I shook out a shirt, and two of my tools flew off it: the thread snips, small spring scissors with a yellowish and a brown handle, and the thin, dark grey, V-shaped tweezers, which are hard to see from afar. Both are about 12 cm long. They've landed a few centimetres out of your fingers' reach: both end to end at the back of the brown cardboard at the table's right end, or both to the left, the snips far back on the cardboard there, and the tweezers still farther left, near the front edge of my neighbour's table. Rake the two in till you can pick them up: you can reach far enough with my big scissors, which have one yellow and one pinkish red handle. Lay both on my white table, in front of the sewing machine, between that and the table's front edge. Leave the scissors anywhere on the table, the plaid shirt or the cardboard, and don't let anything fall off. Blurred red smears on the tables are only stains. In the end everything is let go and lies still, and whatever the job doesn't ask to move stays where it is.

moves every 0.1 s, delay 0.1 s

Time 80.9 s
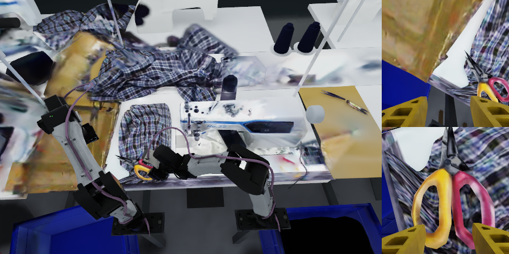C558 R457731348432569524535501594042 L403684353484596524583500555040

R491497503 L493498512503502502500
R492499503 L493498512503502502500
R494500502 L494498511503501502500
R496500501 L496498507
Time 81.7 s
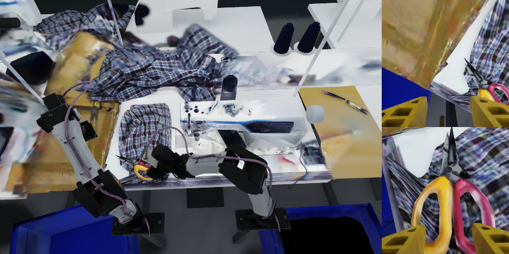C558 R454730349430567525534500594042 L401683356482594528584500554040

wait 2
R492501503499499500500
R484501507499498500500
R477502509499497500500
R478504509499496499500
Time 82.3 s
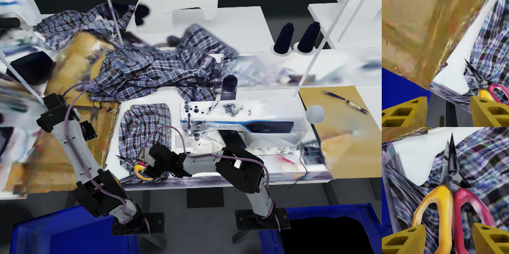C558 R450729351429566525533500594042 L401683356482594528584500554040

R489515505498497498500
R499523502498498497500
R505522499498499497500
R505519499
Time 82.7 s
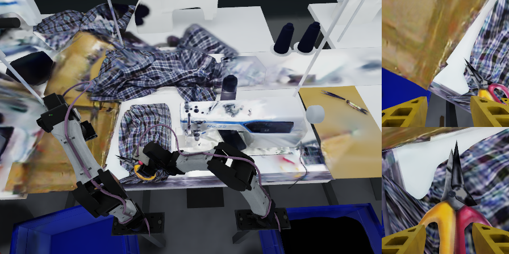C558 R444733352428566522530500595042 L401683356482594528584500554040

R505516499
R506515499
R507516499
R507515499
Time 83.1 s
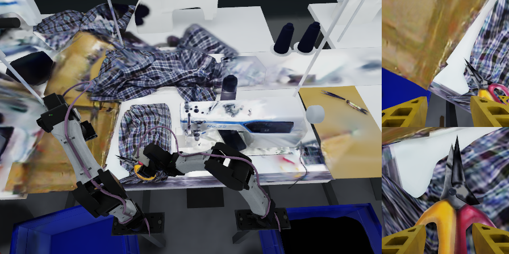C558 R444735353428565523530500595042 L401683356482594528584500554040

R507514499
R507515499
R508517499498500497500
R508518499498500497500
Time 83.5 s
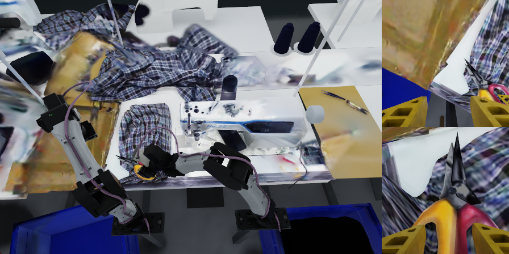C558 R443736353428565523530500595042 L401683356482594528584500554040

R508519499498500497500
R508518498
R508518498
R508515498
